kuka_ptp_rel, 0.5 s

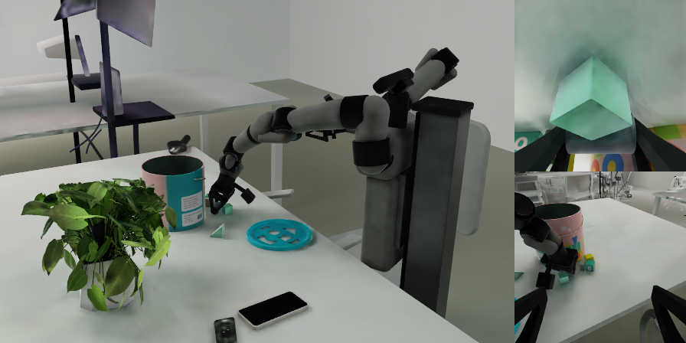R joints -21 126 -45 -145 80 -39 -18, 402 -224 254, 78 61 -15, 62 -79 -1, 89. L joints -81 -4 -112 -34 -11 -23 -39, 578 64 16, 31 13 -94, -37 93 0, 44. Camera -660 1527 845, 55 -76 -34, -81 -59 0

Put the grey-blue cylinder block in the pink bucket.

R: GRIP(89.2)
L: PTP_REL {A1 -2.71, A2 2.05, A3 -1.01, A4 -2.64, A5 1.33, A6 0.84, A7 -0.07}
L: GRIP(34.0)
